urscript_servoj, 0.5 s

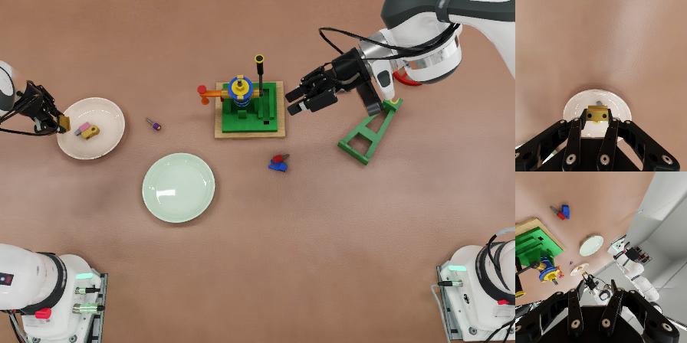R joints 17 3 16 -132 82 118 89, 352 -55 283, -29 86 -41, -82 0 57, 60. L joints -11 2 18 -150 -19 150 -80, 423 568 80, 1 -15 -99, 97 24 -3, 45. Camera -66 13 1039, 33 1 -94, -2 -100 -2
servoj([0.2939, 0.0501, 0.2832, -2.3034, 1.4230, 2.0548, 1.5543]) # right
rq_move(82) # right
servoj([-0.1845, 0.0396, 0.3165, -2.6199, -0.3321, 2.6228, -1.3934]) # left
rq_move(126) # left

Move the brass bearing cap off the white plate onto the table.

rq_move(83) # right
servoj([-0.2378, 0.1468, 0.2998, -2.4440, -0.1724, 2.5808, -1.3790]) # left
rq_move(241) # left
